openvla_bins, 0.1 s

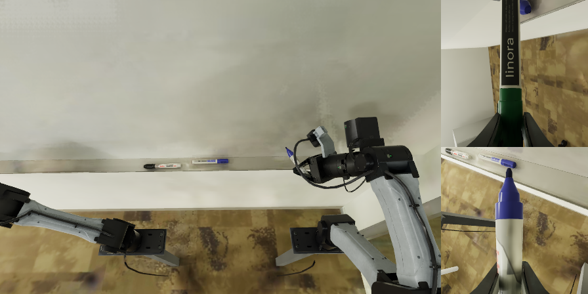R 219 62 687, -60 15 78, 77 -14 62, 16. L -974 141 816, -80 2 60, 54 46 70, 16. Camera 844, -2 -49 -87

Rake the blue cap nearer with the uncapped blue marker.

128 128 128 128 128 128 0 125 128 129 126 122 127 0
